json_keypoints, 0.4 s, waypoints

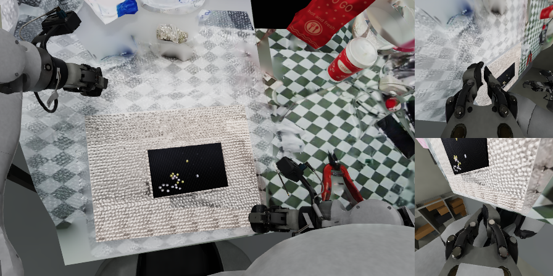R 155 -68 84, 13 64 -76, -8 -76 -65, 0. L 455 242 94, 23 -64 -73, -19 -77 61, 0. Camera 146 207 739, 27 -27 -93, -8 -96 26
{"right": {"points": [139.0, -144.7, 174.9, 155.4, -60.6, 90.2, 153.9, -75.7, 77.3]}, "left": {"points": [427.8, 318.5, 182.1, 453.3, 234.1, 100.0, 457.1, 249.5, 87.8]}}

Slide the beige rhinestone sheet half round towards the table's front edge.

{"right": {"points": [108.1, -128.6, 152.0, 119.1, -40.5, 70.7, 116.7, -55.0, 57.1]}, "left": {"points": [434.5, 314.6, 156.7, 452.2, 227.3, 75.7, 455.2, 242.2, 62.7]}}
